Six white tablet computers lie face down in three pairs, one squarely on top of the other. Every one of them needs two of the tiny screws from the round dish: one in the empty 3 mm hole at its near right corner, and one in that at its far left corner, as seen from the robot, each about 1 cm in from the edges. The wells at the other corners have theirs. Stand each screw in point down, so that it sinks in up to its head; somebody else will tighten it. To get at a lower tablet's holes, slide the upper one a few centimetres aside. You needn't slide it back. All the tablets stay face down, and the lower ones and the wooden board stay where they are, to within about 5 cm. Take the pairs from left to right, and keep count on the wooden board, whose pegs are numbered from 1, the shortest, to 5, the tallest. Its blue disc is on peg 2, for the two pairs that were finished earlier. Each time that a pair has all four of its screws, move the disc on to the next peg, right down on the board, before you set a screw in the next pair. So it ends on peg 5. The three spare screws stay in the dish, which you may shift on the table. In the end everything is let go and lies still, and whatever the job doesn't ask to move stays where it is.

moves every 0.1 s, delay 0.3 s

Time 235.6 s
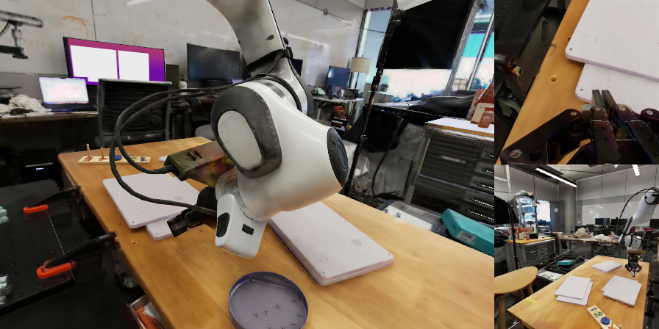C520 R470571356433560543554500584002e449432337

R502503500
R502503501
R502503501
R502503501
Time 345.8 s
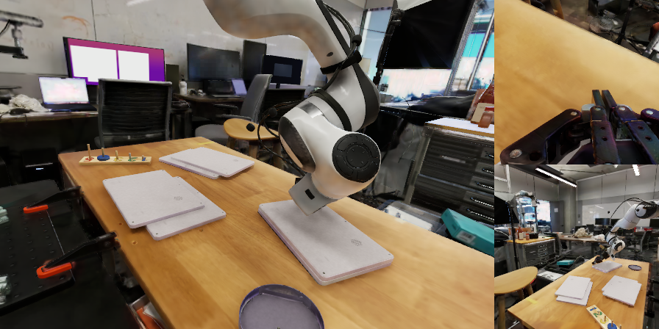C520 R555571405514554583599500483002e461453345

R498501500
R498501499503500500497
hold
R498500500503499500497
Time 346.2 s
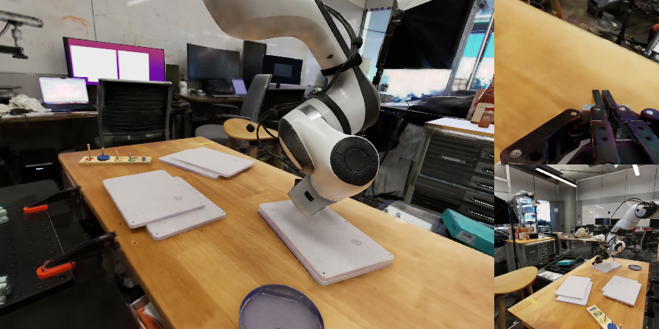C520 R555572405514553583599500483002e461454344

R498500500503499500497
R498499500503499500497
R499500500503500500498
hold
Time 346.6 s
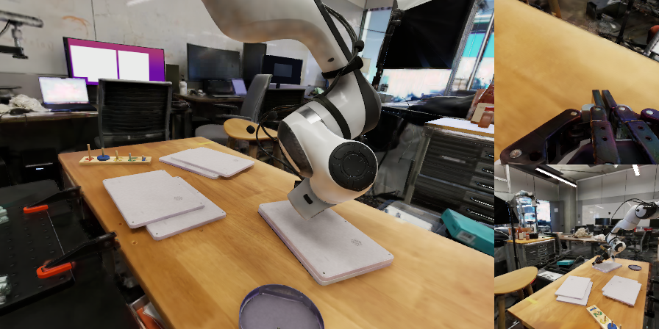C520 R555572405515552584599500483002e461454343

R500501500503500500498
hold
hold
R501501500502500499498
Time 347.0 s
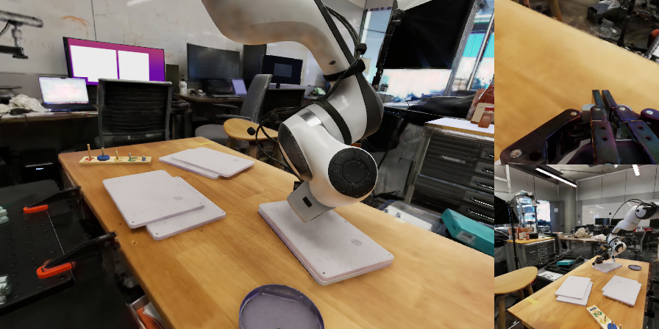C520 R555572405515550586599500483002e462455343

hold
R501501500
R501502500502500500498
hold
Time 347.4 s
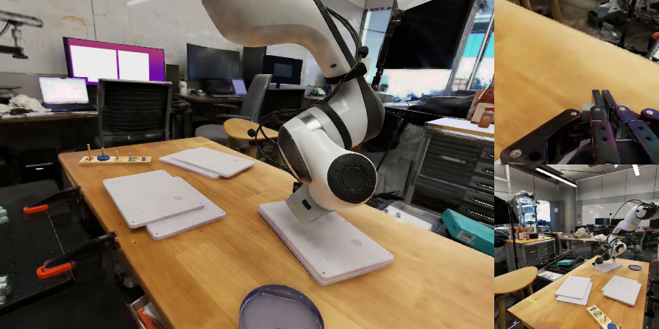C520 R554572405515548587599500483002e462455342

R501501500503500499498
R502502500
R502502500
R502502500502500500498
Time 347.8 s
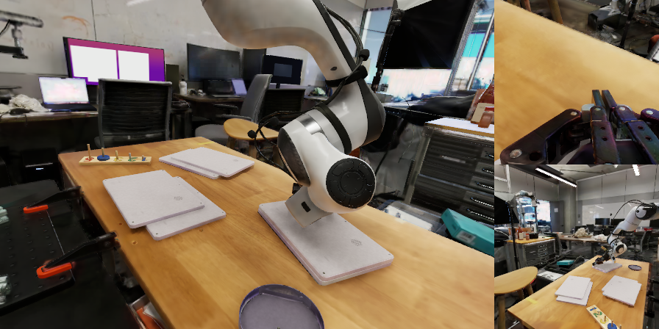C520 R554572405515546587599500483002e463456341

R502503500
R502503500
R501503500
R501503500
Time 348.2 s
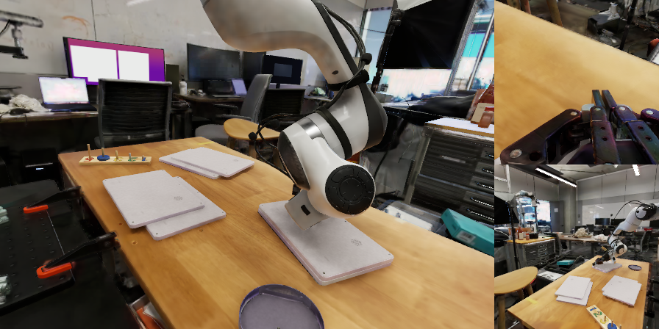C520 R554572404515544589599500483002e463457341

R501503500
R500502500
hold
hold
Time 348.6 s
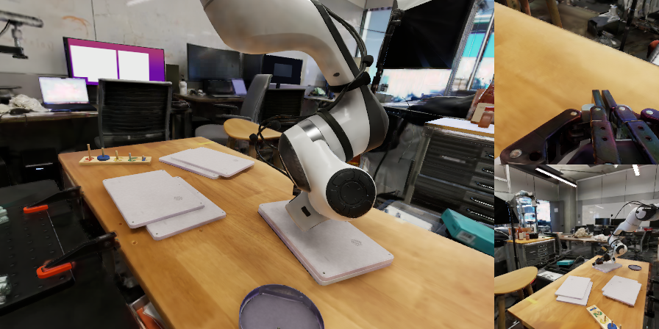C520 R555573405515543589599500483002e463457340

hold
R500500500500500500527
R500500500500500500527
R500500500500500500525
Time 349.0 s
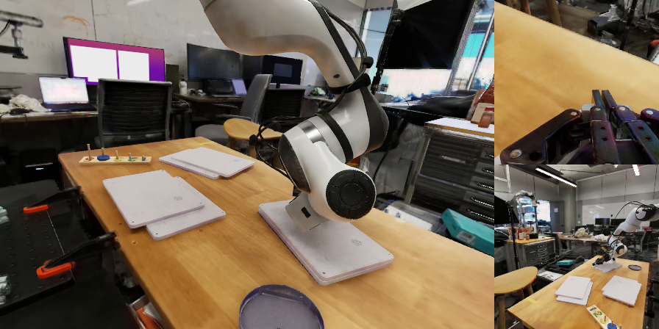C520 R555573405515543589599500483002e463458340

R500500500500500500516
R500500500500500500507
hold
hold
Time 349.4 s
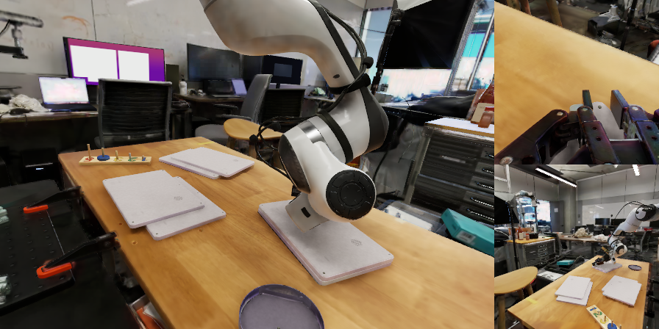C520 R555573405515543589599501483029e463458340

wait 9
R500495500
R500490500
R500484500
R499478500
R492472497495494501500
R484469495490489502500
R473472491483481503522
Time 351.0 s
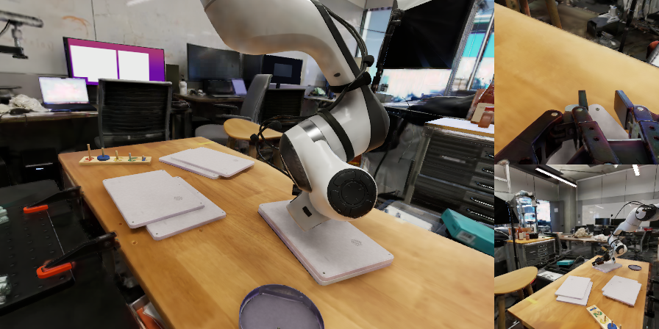C520 R556571405515543589599499483029e463456340

R465477488478475503522
R459484487474472502520
R458490486472470501511
R458495486471470498500
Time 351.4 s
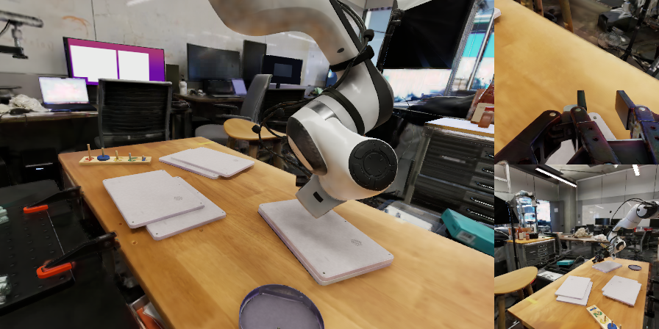C520 R553566404506551586600496496036e461452341

R460498485471469496500
R461500483471469494500
R461501482472469492500
R461502480474470489500
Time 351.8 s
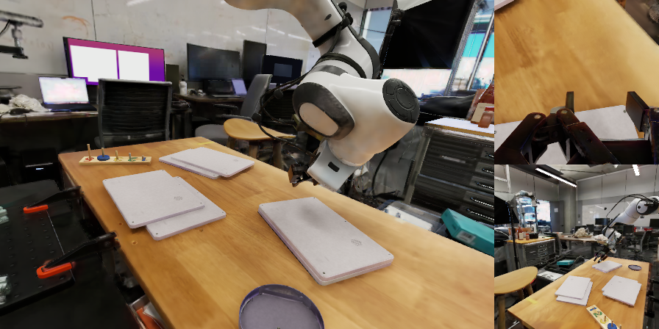C520 R542564400482574564595496532052e456446348

R461503479475469486500
R460504477477469483500
R459504476479468481500
R458503475481468480500
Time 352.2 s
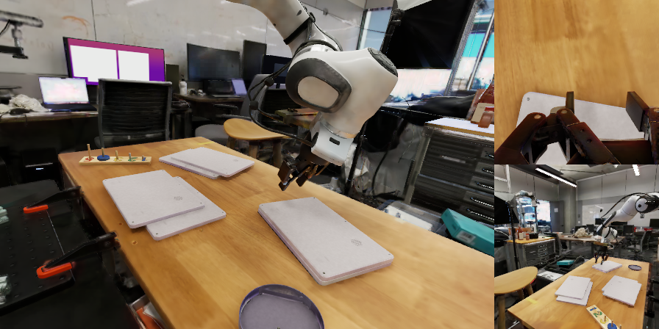C520 R534566398474588539582498558052e451443355

R458503475483469479500
R462503476487473482500
R465503478490477485500
R474498480494485490500
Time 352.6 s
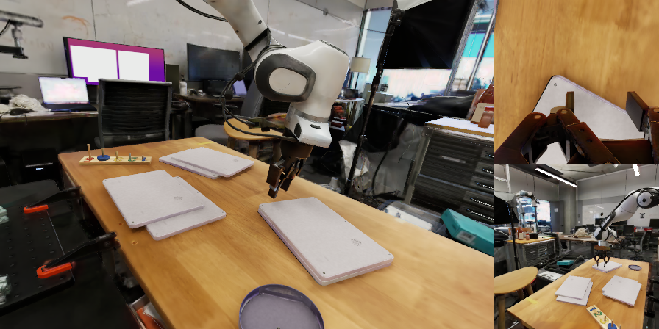C520 R525571394487599510556499583052e442436363

R482494483496491495500
R489490486498496498500
R493488488499497499500
R494489490
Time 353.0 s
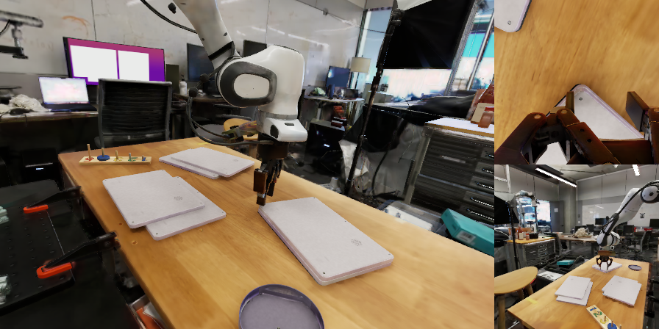C520 R518575392498600501540500592052e435432366

R494490491
R494492493
R495494496
R497497499
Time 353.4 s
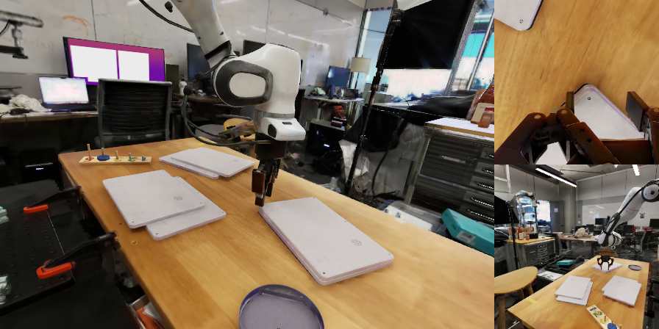C520 R518573390499600501539500592052e434431365

hold
hold
R502502500
R502502500
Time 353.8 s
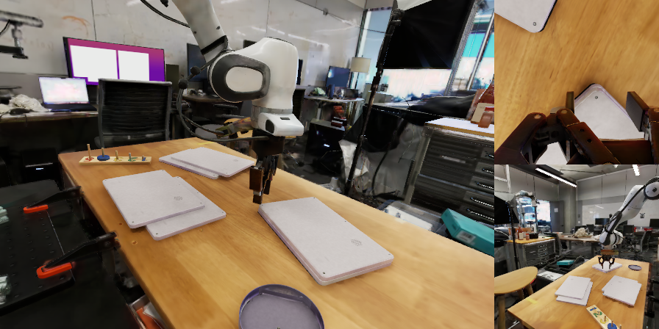C520 R516571389499600500538500593052e433429364

R502502500
R502502500
R502502500
R502502500
R502502500
R502502500
R502502500
R502502501
R502501501
R502500501
R502500501
R502500501
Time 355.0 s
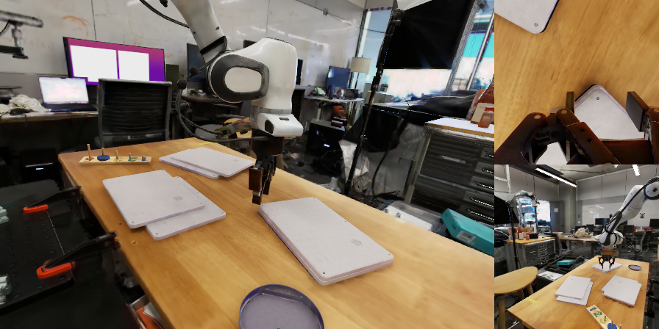C520 R516572389499600500538500593052e433429364

hold
hold
hold
hold
hold
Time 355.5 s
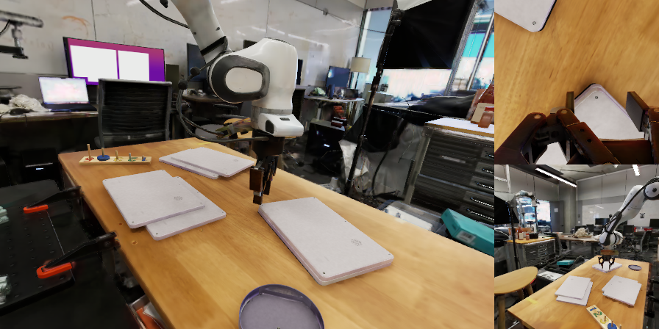C520 R517572389500600500538500593052e433429364

R499503500
R498506499
R498510499
R498512500
R499512501
R500511503
R500509504
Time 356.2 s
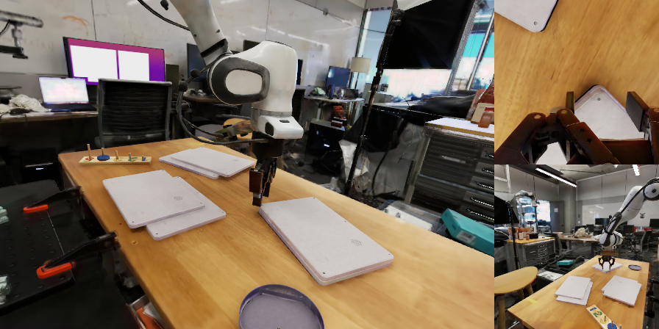C520 R516574388499600499538501593052e433430365

R501507505
R501506505
R500505505
R500504504
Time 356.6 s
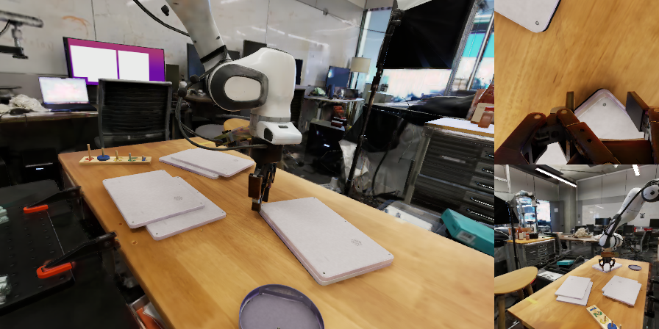C520 R516577387499600498537502593052e434431366

R500503504
R500502505
R500501505
R500501505
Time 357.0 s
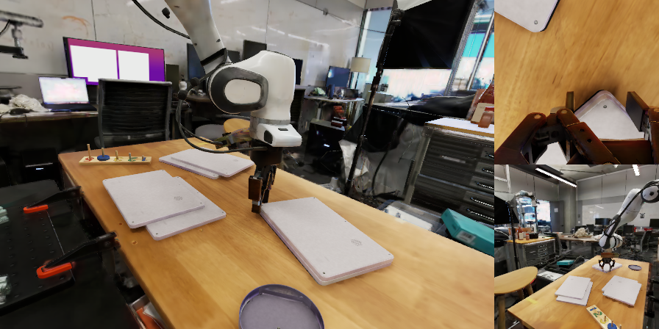C520 R516578387499600498537502593052e435432366

R500501504
hold
hold
hold
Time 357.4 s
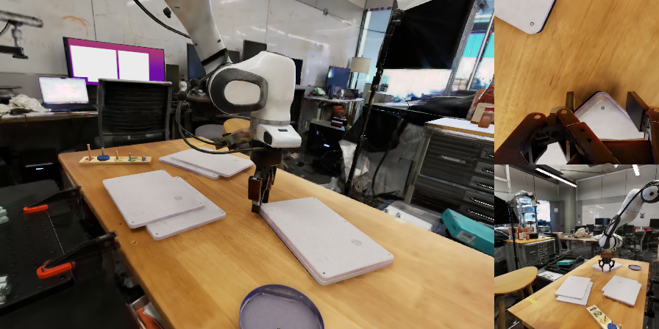C520 R516578388499600499538501592052e435432366

hold
hold
R499501500
R502501498
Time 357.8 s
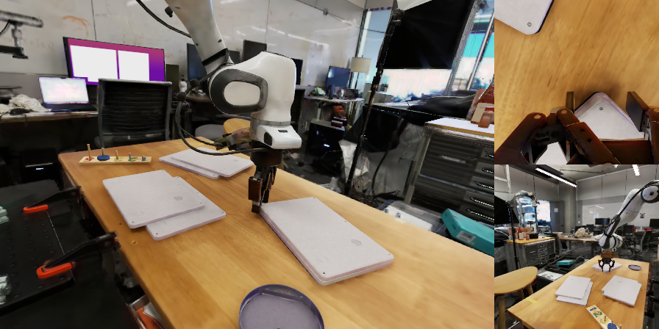C520 R517578389499600500538500593052e435432365

R505501497
R509501495
R511501494
R512501494
R511501494
R512501492
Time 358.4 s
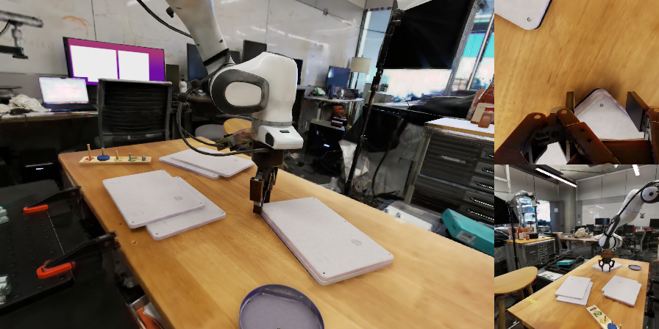C520 R518578388500600500538500593052e436433365

R514501491
R514501491
R514501491
R514501491
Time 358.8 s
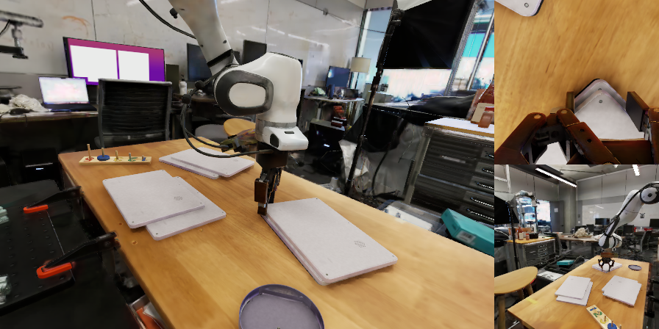C520 R520578387500600501538499593052e437434365

R514501490
R514500491
R514500490
R514500490
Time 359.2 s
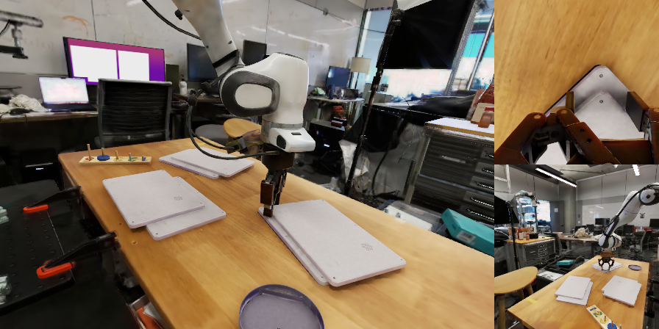C520 R524578386501600501538499593052e439435364

R514500490
R514500490
R515500490
R515500490
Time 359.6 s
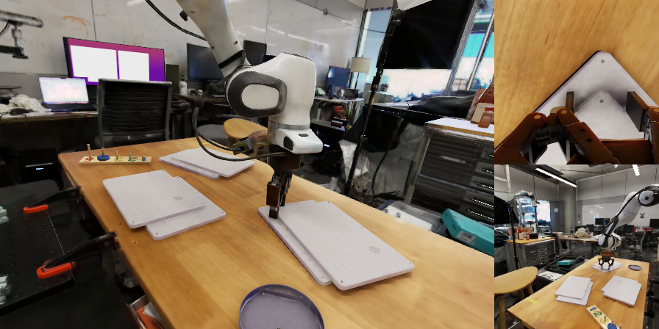C520 R527578384500600501538499593052e441436364

R514501490
R514502489
R514503489
R514504489
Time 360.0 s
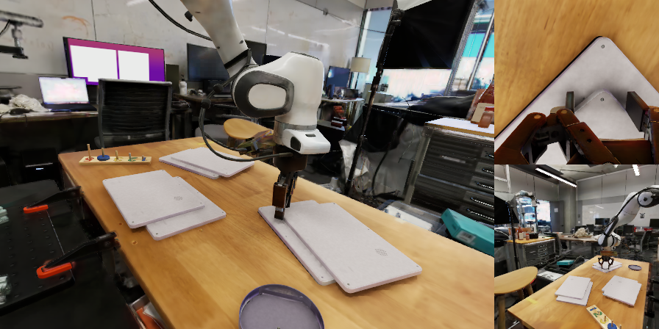C520 R530577383500600502538498592052e442437363

R514505488
R515506488
R515506488
R514507488
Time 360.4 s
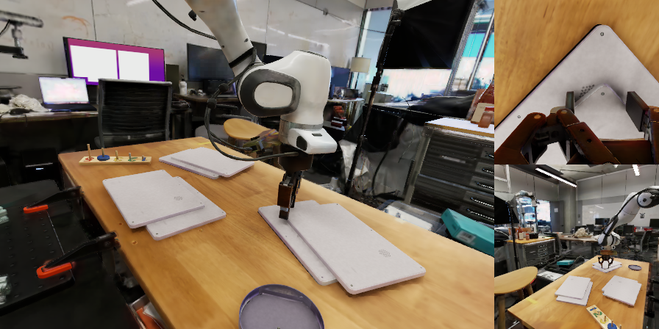C520 R532576382500600502538498592052e443437362

R510508489
R508508490497500501500e506509502
R508508490
R505508491497500501500e505508503
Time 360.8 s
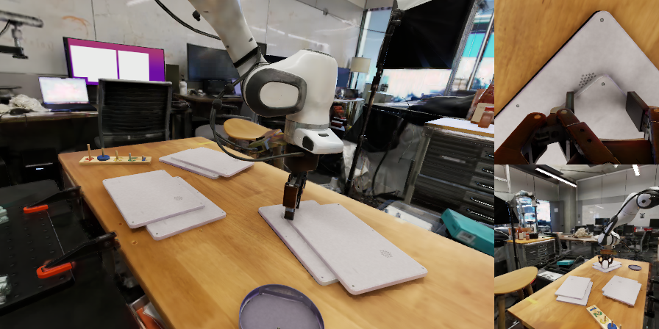C520 R535576381500600503538498592052e444438362

R505508491497500501500
R504508492497499501500
R500500500500500500500
hold
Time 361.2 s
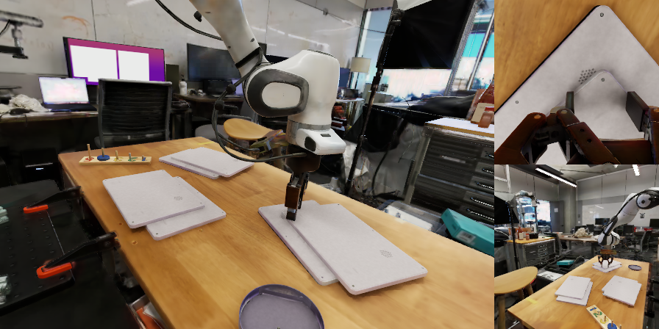C520 R536576381500600503539497592052e444439362

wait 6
R500496500
R500491500
R500487500
R499483500
R483478505
R467474509498500501500
R449479514497500502500
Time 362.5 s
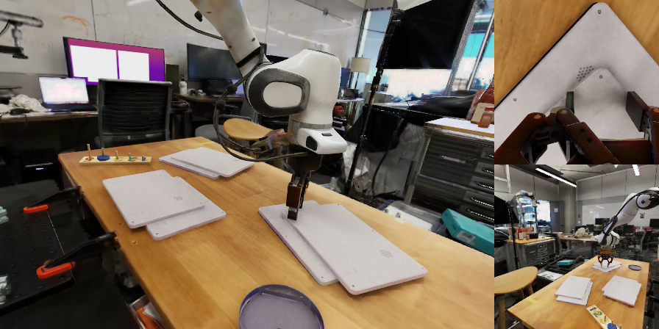C520 R537575381501600503538497592052e444438362

R436485517496501502500
R439495513496501501500
R447503507496501500500
R464502498496502500500
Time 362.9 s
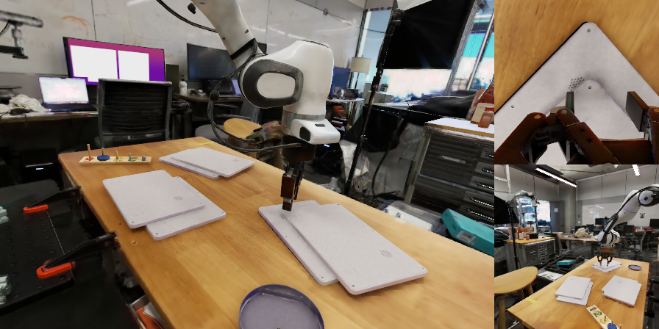C520 R532572386500600504537496593052e441435362

R478499492496502500500
R488494491497503500500
R493491491498502500500
R494491492498502499500
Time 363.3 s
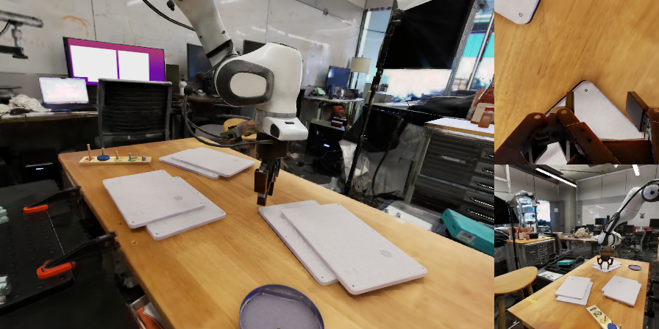C520 R518574391499600502536499593052e435431365

R493491493498502500500
R493492494
R494494497
R496497499
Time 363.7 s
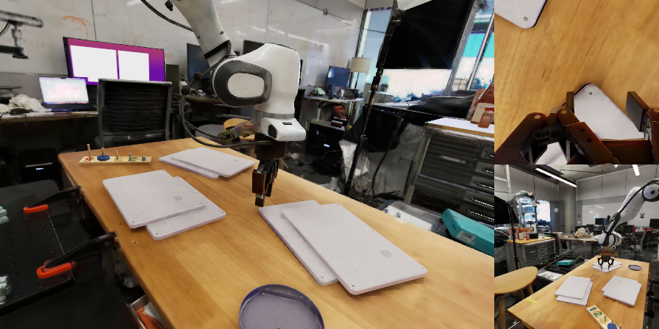C520 R518573389499600501537499593052e434430364

R498500500
hold
R501502500
R502502500
